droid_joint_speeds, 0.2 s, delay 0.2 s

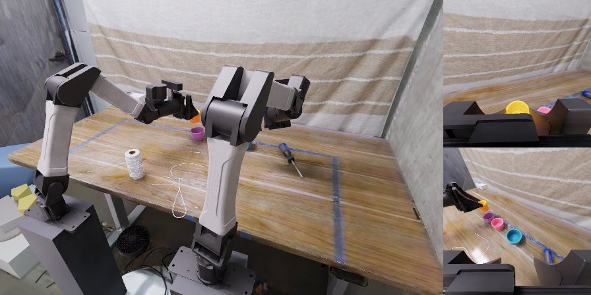R joints -14 102 80 -20 -45 -32, 465 -262 154, 68 55 -48, 63 -78 -1, 74. L joints -18 116 69 40 0 0, 554 71 130, 94 -31 -12, -31 -95 0, 51. Camera -293 -387 539, 80 30 -53, 35 -94 0

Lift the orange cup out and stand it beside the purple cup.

[0.00, 0.00, 0.00, 0.00, 0.00, 0.00, 0.00, 0.19, -0.01, -0.13, 0.00, -0.03, 0.00, 0.39]
